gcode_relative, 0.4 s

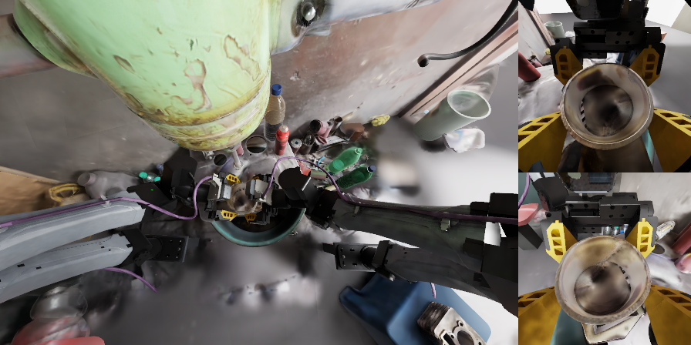R 162 33 87, 4 88 -47, 100 -6 -2, 93. L 164 80 87, -3 -89 -46, -100 2 3, 93. Camera 64 -13 569, 37 4 -93, 4 -100 -3

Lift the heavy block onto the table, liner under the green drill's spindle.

T1 G91 G1 X41.6 Y2.4 Z7.8 A1.2 B-1.5 C0.9 S59.6
T2 G91 G1 X42.5 Y2.7 Z9.3 A-1.7 B-1.9 C-0.9 S60.2
